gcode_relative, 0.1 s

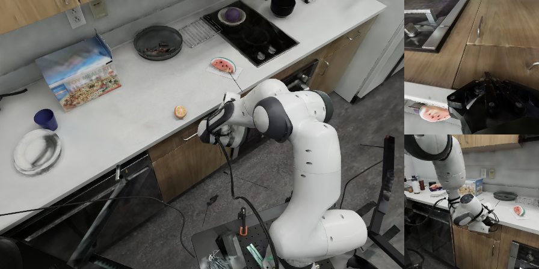R 688 13 132, 63 1 -77, -24 95 -18, 0. Camera -86 351 1239, 51 -17 -84, -32 -95 0

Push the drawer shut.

G91 G1 X0.0 Y0.0 Z0.0 A0.0 B0.0 C0.0 S0.3
